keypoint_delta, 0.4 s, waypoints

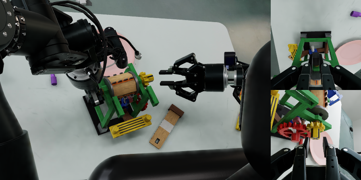R 270 676 420, -84 52 16, -31 -70 64, 30. L 78 686 352, 29 95 12, -40 0 92, 16. Camera 857, 23 85 47, 96 -27 0

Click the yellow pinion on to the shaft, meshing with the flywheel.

R501499499498497504501503498 L498500500506500485493500515
